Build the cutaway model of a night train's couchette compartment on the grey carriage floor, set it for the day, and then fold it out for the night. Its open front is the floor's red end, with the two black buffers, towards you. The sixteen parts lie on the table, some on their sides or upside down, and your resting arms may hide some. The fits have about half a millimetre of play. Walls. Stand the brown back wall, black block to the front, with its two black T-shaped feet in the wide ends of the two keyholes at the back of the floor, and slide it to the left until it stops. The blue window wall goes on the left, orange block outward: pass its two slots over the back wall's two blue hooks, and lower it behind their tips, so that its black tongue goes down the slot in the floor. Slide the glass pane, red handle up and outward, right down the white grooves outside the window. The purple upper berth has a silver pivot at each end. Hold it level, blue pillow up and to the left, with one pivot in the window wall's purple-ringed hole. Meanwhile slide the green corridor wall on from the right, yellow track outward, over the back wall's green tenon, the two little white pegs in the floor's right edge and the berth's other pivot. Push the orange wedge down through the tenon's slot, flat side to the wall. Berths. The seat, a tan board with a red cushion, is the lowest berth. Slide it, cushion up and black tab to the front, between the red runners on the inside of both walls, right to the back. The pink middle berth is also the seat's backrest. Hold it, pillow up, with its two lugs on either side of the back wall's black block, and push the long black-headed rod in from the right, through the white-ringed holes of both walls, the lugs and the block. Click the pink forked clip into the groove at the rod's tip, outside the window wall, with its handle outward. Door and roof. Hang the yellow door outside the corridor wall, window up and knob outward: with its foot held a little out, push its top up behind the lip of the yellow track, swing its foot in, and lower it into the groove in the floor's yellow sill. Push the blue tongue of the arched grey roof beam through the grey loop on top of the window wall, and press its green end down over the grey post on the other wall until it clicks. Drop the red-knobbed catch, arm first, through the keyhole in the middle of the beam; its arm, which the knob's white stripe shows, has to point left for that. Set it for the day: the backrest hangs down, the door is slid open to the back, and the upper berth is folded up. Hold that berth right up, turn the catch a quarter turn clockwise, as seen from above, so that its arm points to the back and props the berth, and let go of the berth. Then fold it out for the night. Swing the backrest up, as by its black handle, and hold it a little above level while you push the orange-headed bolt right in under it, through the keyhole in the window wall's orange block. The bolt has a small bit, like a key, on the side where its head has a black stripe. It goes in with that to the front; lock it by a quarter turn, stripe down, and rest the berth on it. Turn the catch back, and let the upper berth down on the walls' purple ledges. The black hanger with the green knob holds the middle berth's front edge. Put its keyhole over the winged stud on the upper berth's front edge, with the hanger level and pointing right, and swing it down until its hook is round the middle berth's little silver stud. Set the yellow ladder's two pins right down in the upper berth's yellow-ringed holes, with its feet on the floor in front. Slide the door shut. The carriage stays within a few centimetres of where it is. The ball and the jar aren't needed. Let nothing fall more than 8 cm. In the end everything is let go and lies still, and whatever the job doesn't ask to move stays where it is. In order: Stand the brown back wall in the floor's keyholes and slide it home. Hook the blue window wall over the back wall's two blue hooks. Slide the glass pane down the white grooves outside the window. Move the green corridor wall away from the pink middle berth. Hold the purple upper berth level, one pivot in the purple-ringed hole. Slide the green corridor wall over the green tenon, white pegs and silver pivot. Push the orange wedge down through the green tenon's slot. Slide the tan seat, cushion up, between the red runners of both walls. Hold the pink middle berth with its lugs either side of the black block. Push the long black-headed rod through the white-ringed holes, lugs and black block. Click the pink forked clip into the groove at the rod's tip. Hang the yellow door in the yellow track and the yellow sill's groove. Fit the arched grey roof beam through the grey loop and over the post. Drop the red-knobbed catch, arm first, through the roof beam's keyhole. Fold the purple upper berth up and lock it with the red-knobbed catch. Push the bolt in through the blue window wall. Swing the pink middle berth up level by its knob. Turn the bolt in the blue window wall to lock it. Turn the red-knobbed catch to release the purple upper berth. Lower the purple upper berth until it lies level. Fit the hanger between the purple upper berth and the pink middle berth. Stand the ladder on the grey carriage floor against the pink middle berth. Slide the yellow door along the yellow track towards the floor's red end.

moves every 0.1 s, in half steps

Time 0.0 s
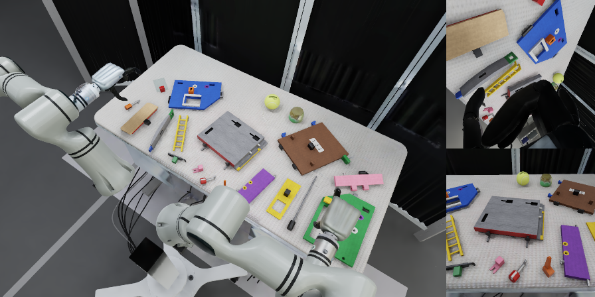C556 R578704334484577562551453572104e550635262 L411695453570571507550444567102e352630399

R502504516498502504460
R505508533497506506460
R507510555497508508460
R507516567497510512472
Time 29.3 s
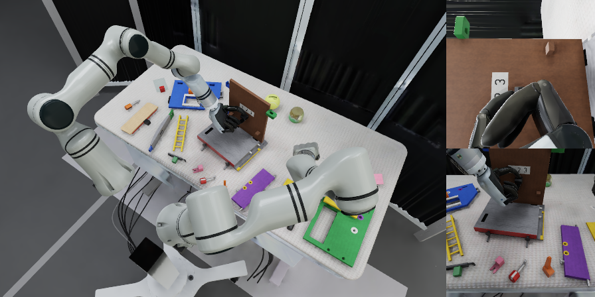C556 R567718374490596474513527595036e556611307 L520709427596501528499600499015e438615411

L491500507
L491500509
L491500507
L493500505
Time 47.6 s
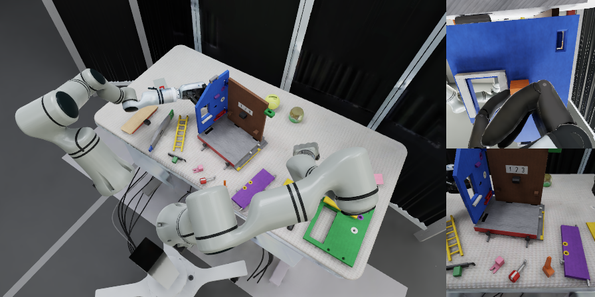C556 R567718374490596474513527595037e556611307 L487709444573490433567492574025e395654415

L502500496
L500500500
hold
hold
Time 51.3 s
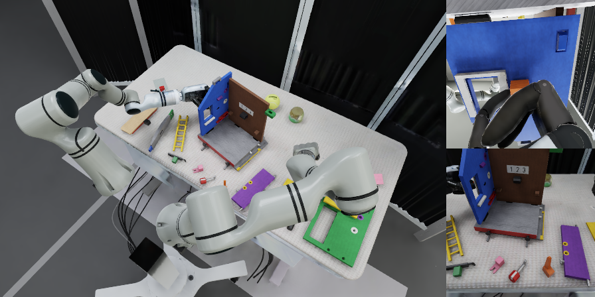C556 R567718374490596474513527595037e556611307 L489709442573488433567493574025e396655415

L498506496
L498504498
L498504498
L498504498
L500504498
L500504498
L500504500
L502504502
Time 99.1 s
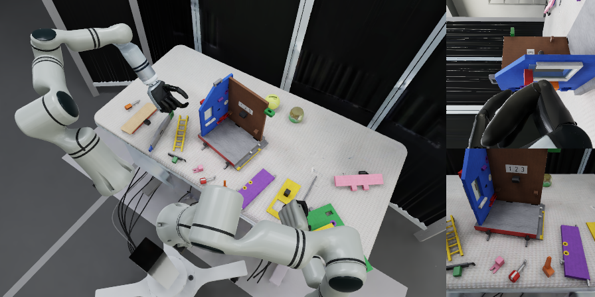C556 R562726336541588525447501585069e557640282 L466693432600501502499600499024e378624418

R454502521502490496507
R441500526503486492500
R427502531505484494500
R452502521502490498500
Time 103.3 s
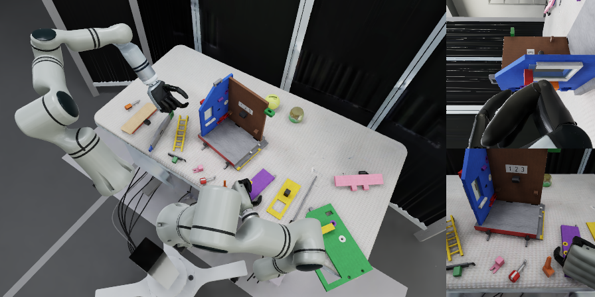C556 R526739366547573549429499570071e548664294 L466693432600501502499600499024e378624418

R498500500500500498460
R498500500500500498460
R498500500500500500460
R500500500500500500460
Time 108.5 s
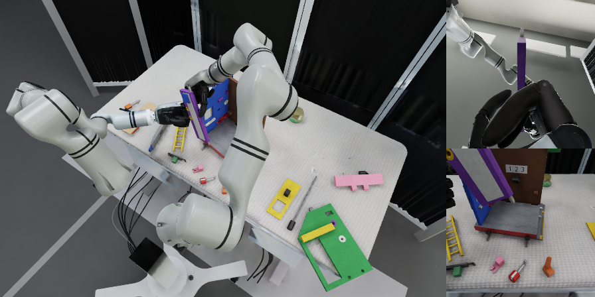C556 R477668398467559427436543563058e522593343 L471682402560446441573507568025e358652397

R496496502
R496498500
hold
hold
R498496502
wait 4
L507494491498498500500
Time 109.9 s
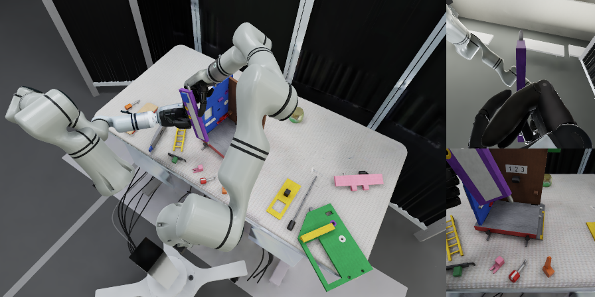C556 R477668398467559427436543563058e522593343 L475679397561445442572507569025e357654393

L518482484
L509490491
L504498498
hold
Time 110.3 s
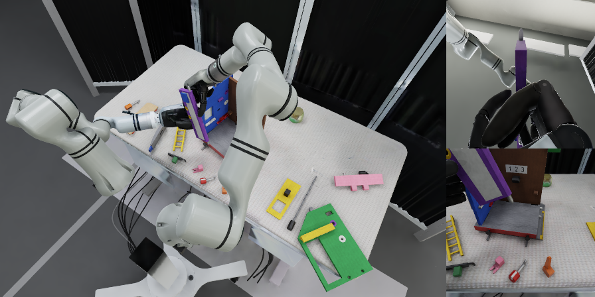C556 R477668398467559427436543563058e522593343 L476678396561445443572508569025e357655392

L500500500500498500472e497504492
L500500498500498500472e497504492
L500500498500500500494
L500500500500500500494
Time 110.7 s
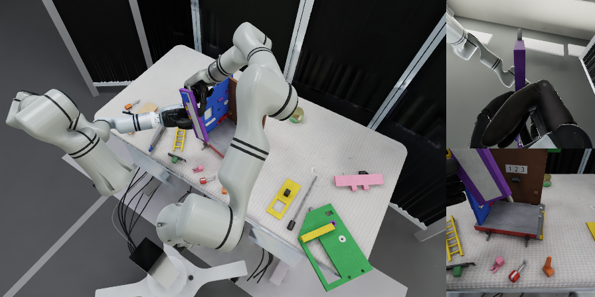C556 R477668398467559427436543563058e522593343 L476678396561445443571508570011e356655391

L500500500500500500494
hold
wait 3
R500502500498500500520
R500502500498500500520
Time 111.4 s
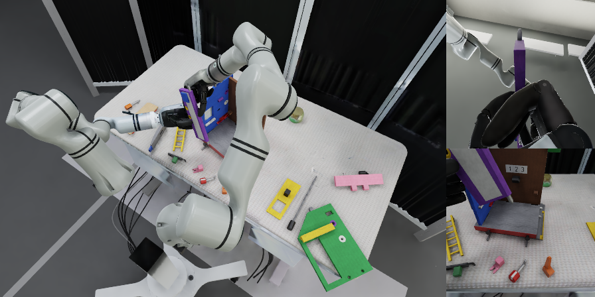C556 R477668398467559426435543563060e522593343 L476678396561445443571508570011e356655392

R500500500500500500517
R502500498500500500505
hold
hold
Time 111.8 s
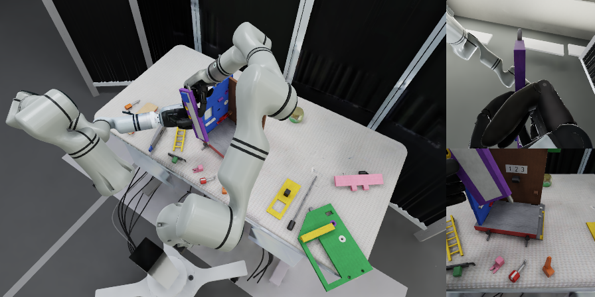C556 R477668398467559426436543563064e521593343 L476678396561445443571508570011e356655392

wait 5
R505496509 L502502496498504504494
R508492517 L507502495495508508494
R524488522502502500500 L513504489491514513494
R538484524 L518506484486518519494
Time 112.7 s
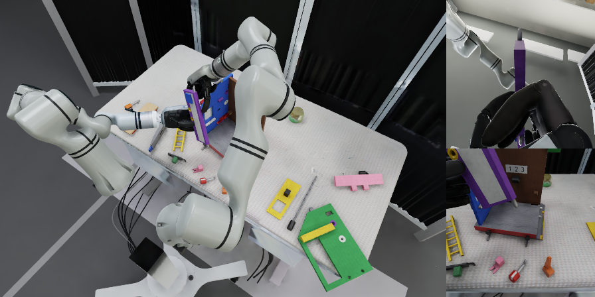C556 R482664403466560428436542565065e523595343 L479678393561446442576519562011e358651397

R557486510508506499500 L520508486486518521494
R565492490510508497500 L517508490486514521494
R561488490512510497500 L515506491488512517494
R560490488514510497500 L515506493488510515494
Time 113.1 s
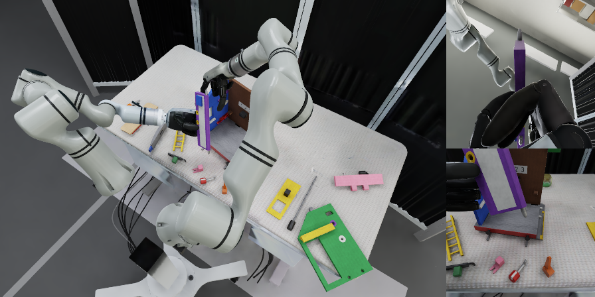C556 R493663400464566434440538570065e529592337 L482680391562447442578533553011e362645404

R564492480514510497500 L517506496488508517494
R572492481514512497500 L517506496486508517494
R547494489508508497500 L510502499491504509494
R546494486510508499500 L510506499491502511494
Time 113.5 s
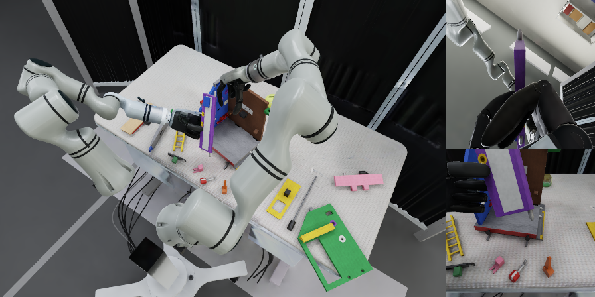C556 R505661396462572442444532577065e536588325 L485681390565449444576546546011e366640410

R556492481514508497500 L516508502486502517494
R572492479514514497500 L520504500486504517494
R544494486508508499500 L512502501493502511494
R546494486508508499500 L512504503491500511494
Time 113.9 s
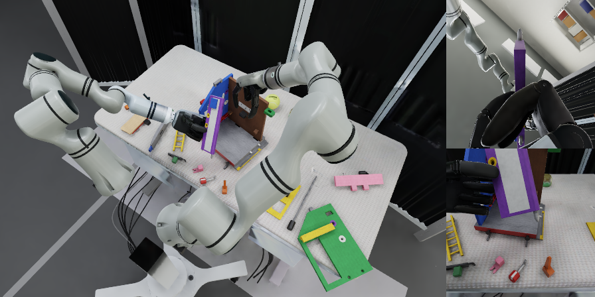C556 R515660393460577450449527582065e541587316 L488682390569450447572556540011e369638412

R556492481514508499500 L516506504486498515494
R573492477514512497500 L520506504486500517494
R544494484508510499500 L514502501491500511494e519490514
R544494486510508499500 L516502506493498511494
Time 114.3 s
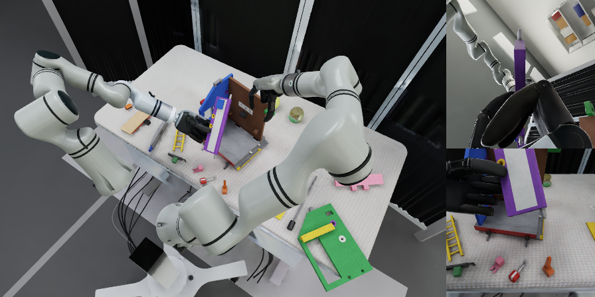C556 R527659390459582459454520587065e544587307 L491683390574453452566567535011e373638414

R554494481514508499500 L517506508490496515494
R571494477514514499500 L521504506488494517494
R544494484508508501500 L514502503493496511494
R544494484508508499500 L514502503493496509494
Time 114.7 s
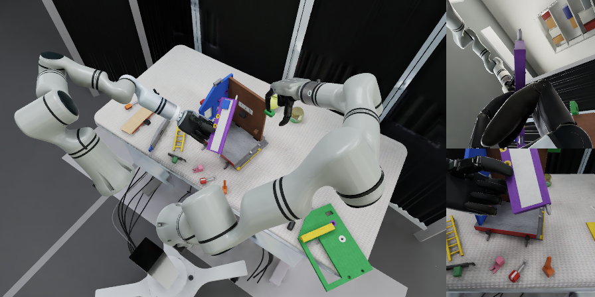C556 R538658386458585469460513590065e546588299 L494684391580457458557576532011e376640415

R554492481512508497500 L519502508489492513494
R571494477514512499500 L523502508490492515494
R544494484508508501500 L516502506495496510494
R544494484508508501500 L515500508495492510494
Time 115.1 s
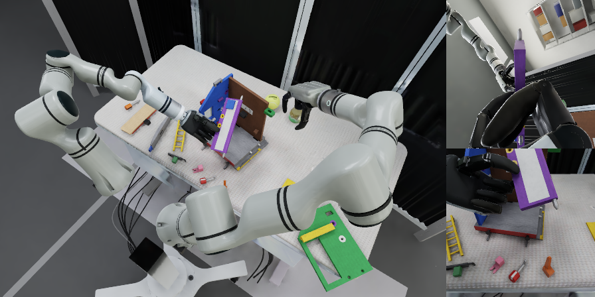C556 R549657383458588478465507593065e547590293 L497685392586462465548583529011e380640417

R554492481514508499500 L521500514490486515494
R571494475514512499500 L523498510490488515494
R540496484508508501500 L516498506495494508494
R533496489508506501500 L521500510493488509494
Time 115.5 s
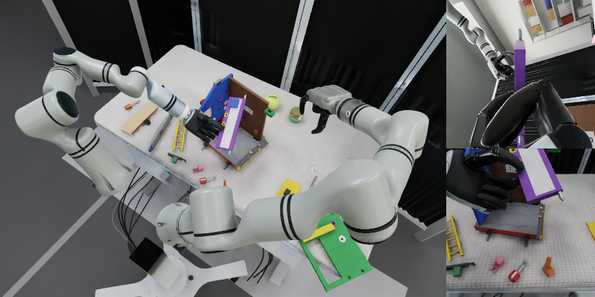C556 R560655379459590488470499595065e549592289 L501685394592468475538588527011e386639419

R540494486510506499500 L532498517488476515494
R533498487506506501500 L539496514493472513494
R511500495 L537498510495472512494
L528508503493472509494
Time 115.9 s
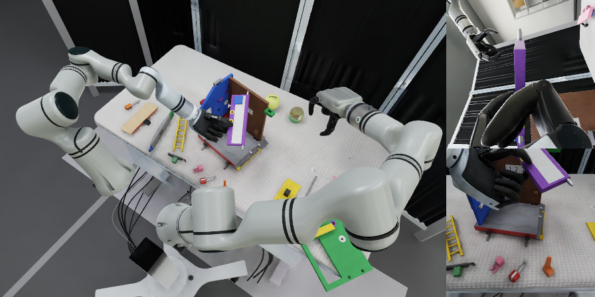C556 R565655377459591492472496596065e549594287 L508686397597477498523594527011e397641421

L518516502491470507494
L508522499491468507494
L502522498489468507494
L502510504487468505494
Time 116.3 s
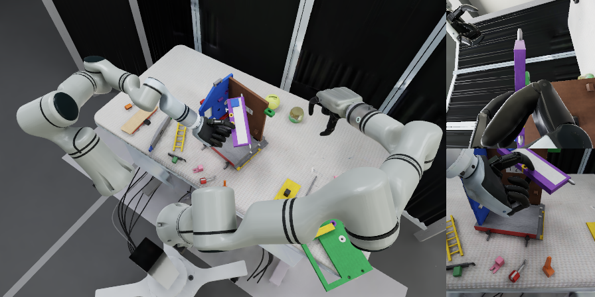C556 R565655377458591492472496596065e550594287 L509690398595484528510597522011e407647419

L503498514487466505494
L506486521489466505494
L506482523487466505494
L510488523487464505494
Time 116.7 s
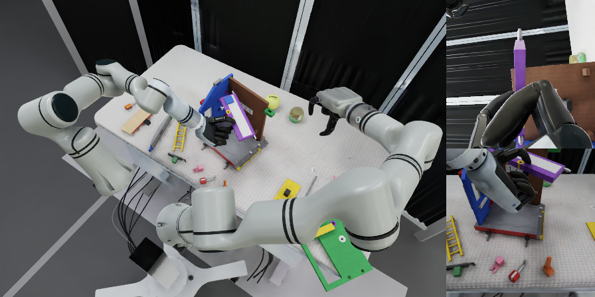C556 R565655377458591492473496596065e550594287 L510688403586490550503599515011e415648417

L512494519485464505494
L517506508485468505494
L520514502483466506494
L522520500483468506494
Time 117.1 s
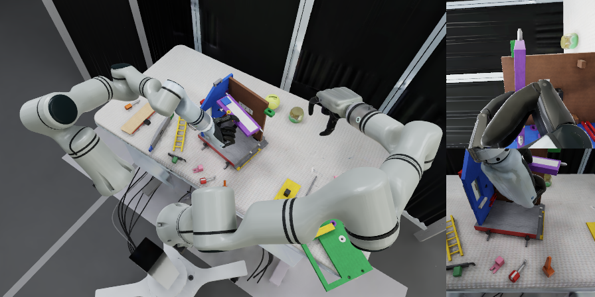C556 R565655377458591492473496596065e550594287 L513689405571500571497600504011e426649413

L524520500483470504494
L521518510490478503494
L519512516494488501494
L514508520496492500494
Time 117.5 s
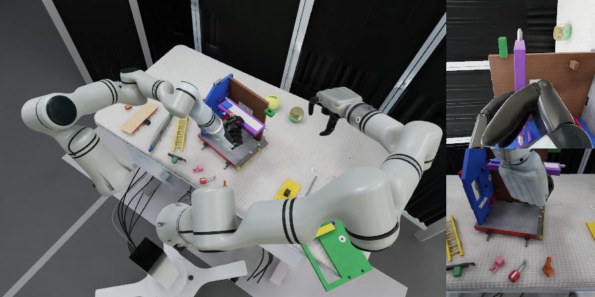C556 R565655377458591492473496596065e550594287 L517693408560506580495600496011e432649409

L509504511
L507502509
L507500513
L505500515e499488506
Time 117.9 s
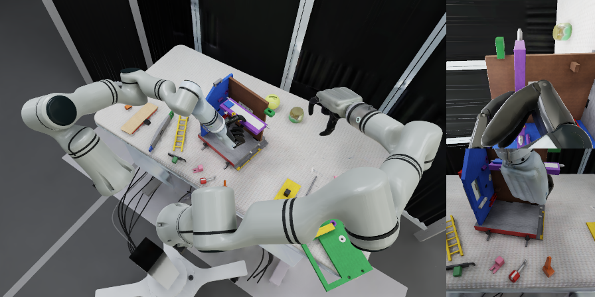C556 R565655377458591492473496596065e550594287 L518693409560506579495600496011e432649409

L504500517e497488508
L504500517
L505500513
L503500510
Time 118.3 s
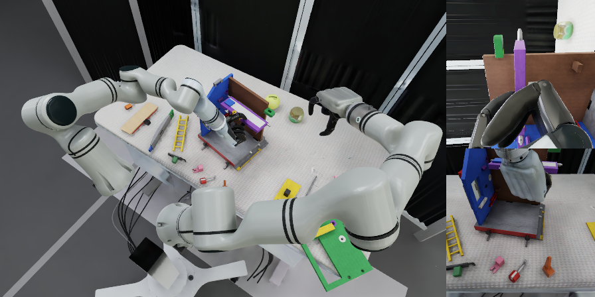C556 R565655377458591492473496596065e550594287 L519694411560506580495600496011e432648410

L501500506
L501498506
L500498504
L500498504
hold
L500498504
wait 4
L499502506498500502494
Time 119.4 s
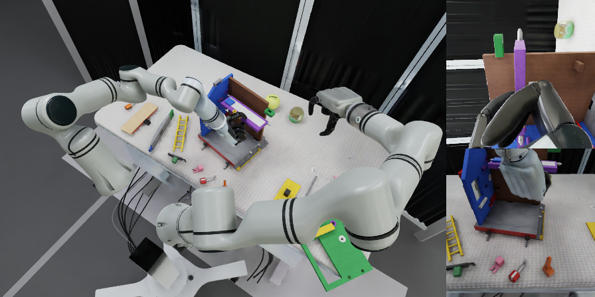C556 R565655377458591492473496596065e550594287 L519694412560507580495600495011e432648410

L499502512
L498502516
L499502514498500502494
L499502512
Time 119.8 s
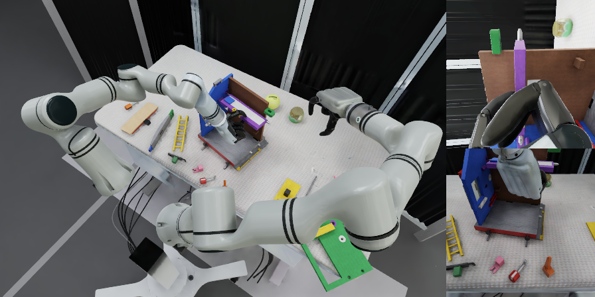C556 R565655377458591492473496596065e550594287 L519694415560509580494600494011e431647411

L499500512
L497502512
L495502510
L495502508
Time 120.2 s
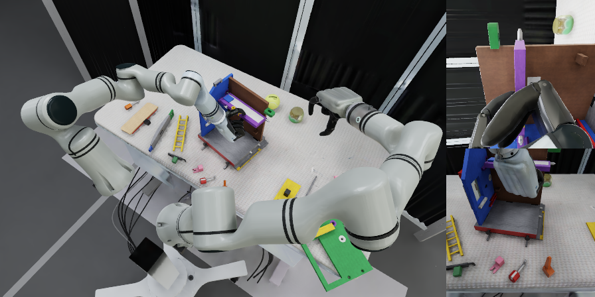C556 R565655377458591492473496596065e550594287 L518694417559509580494600494011e430647412

L496500504
L496498504
L494500503
L493500505
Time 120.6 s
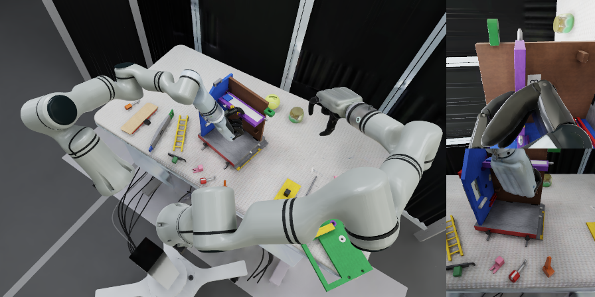C556 R565655377458591492473496596065e550594287 L517694418560509580494600494011e428647413

L491500507
L491500507
L493500505
L496500502
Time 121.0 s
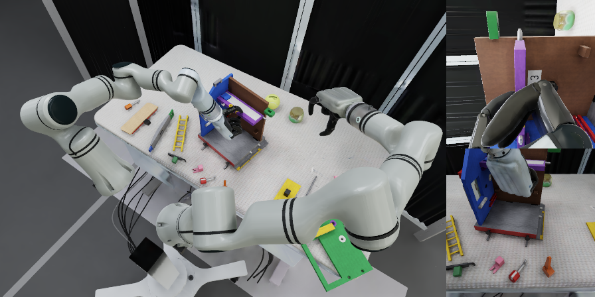C556 R565655377458591492473496596065e550594287 L516694419560509580494600494011e427647413

hold
hold
hold
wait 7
R506498499500506500470
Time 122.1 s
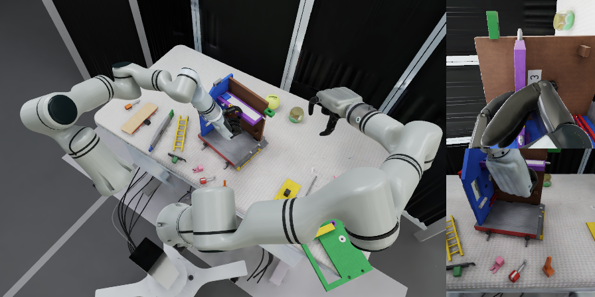C556 R565655377458591492473496596061e549594287 L516694419560509580494600494011e427647413

R513498495500512500470
R529494491498524500488
R539492488498534502500
R548490485498540502500
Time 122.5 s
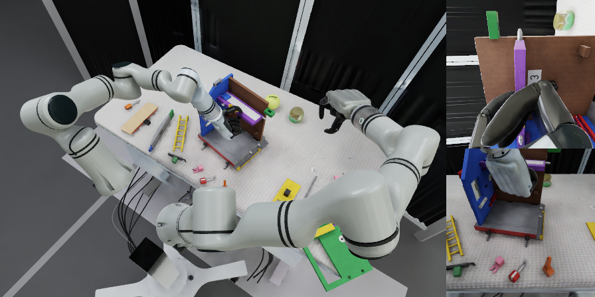C556 R570654376456590499491496600039e546590283 L516694419560509580494600494011e427647413

R550490483496540502500
R550490483496540502500
R550492483496540500500
R550492483496542500500
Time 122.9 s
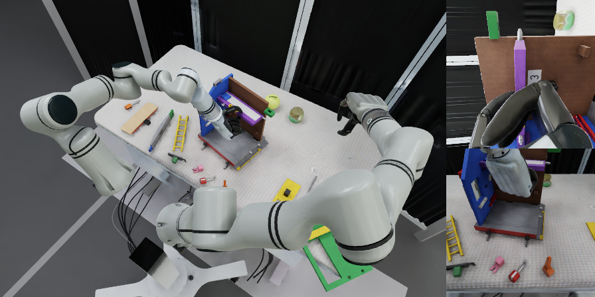C556 R580652372455589510520499598039e541584281 L516694419560509580494600494011e427647413

R550490483496542502500
R548488485496540500500
R548490483496538498500
R540496482498538498500
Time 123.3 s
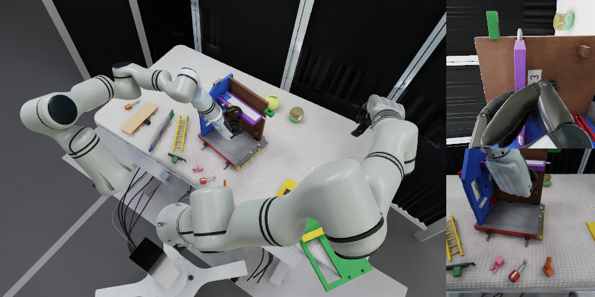C556 R589650369458588522549502587039e536579282 L516694419560509580494600494011e427647413

R534506479498538498500
R518522478498538498500
R506532477499536494500
R496536476501536494500
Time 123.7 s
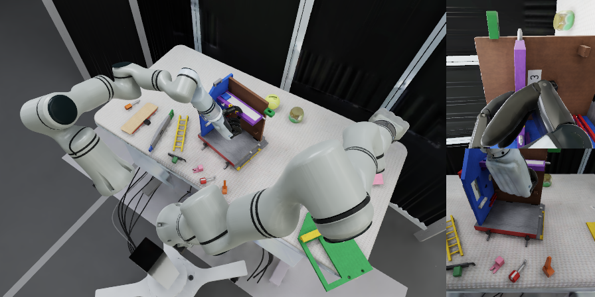C556 R592656364466588532571502571039e532575286 L516694419560509580494600494011e427647413

R494536475504540496500
R494542475504540498500
R495546473504540498500
R495546471504540498500
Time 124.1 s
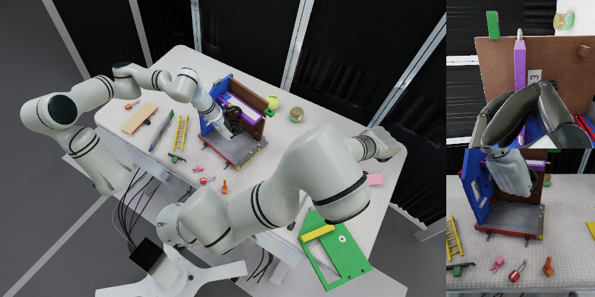C556 R591665359478587544588499547039e533576293 L516694419560509580494600494011e427647413

R493546471502540498500
R493546473502540498500
R491548473502538498500
R491548471500538498500
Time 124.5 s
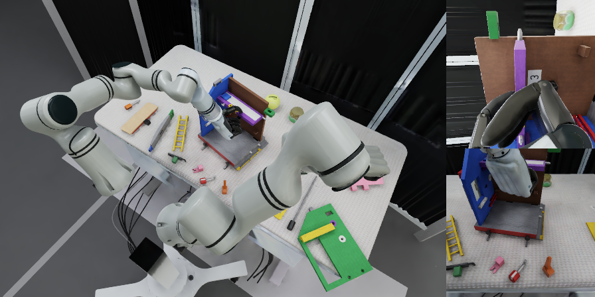C556 R589675353492586551598498519039e537580306 L516694419560509580494600494011e427647413

R491548471500538498500
R491548473500538498500
R493546473500538498500
R493546473502540498500
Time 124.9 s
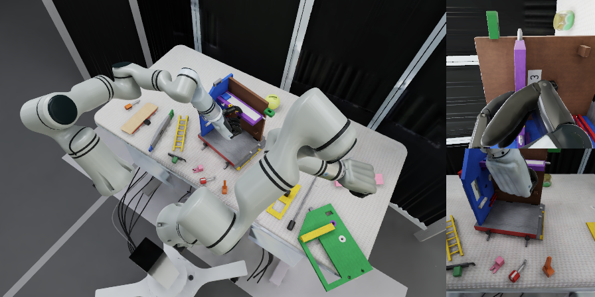C556 R588684348508584553599497490039e540589321 L516694419560509580494600494011e427647413

R491546471502540498500
R489548471502538498500
R491548469502540498500
R491550467500540500500
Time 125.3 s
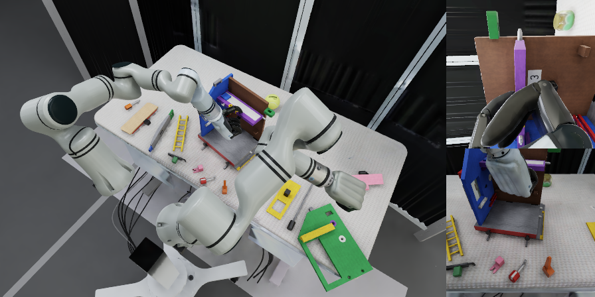C556 R586694343524583551593496462039e540600332 L516694419560509580494600494011e427647413

R491548469502540500500
R491548469502540500500
R491548469502540500500
R491548469502540498500
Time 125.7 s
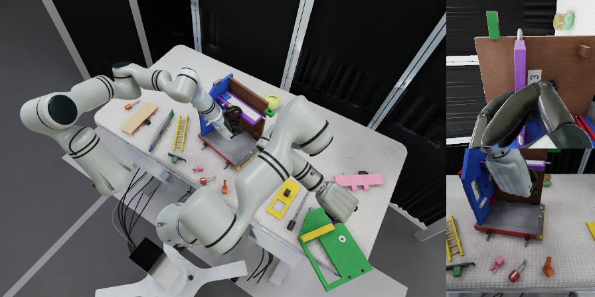C556 R585703337538581544578497437039e541611337 L516694419560509580494600494011e427647413

R491548469502540498500
R491548469502540500500
R491548469504540500500
R489548469502540500500
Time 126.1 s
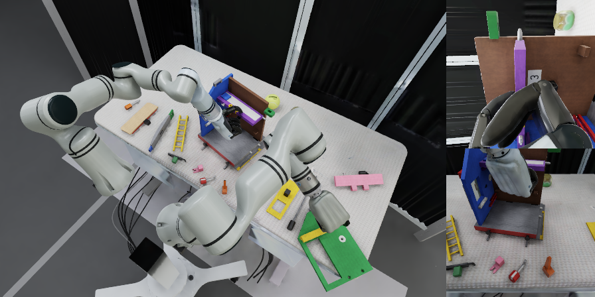C556 R584713332550580533557499418039e542622339 L516694419560509580494600494011e427647413

R491544471502534500500
R492530479500522500500
R495524485500516500500
R497524490500512500500
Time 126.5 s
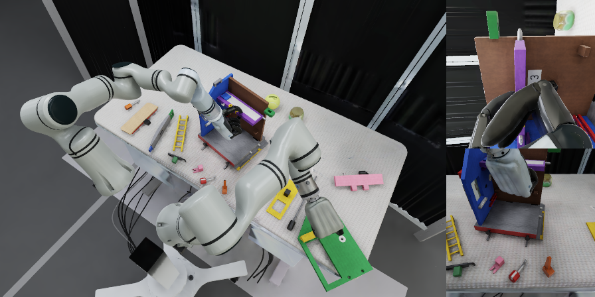C556 R583720328555579526543500410039e542630339 L516694419560509580494600494011e427647413

R499522490500508502500
R499518492500506502500
R499516494500506500500
R496510496
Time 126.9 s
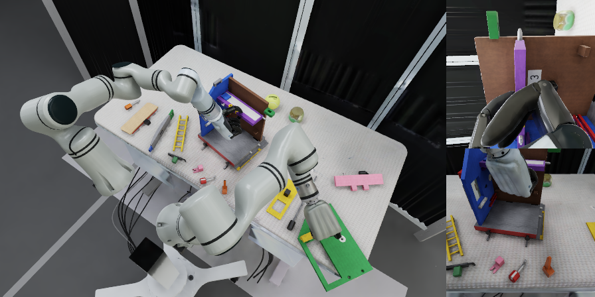C556 R583723327556579524539500408039e542634339 L516694419560509580494600494011e427647413

R498508498
R500510498
R500514498
R502512498500502500500
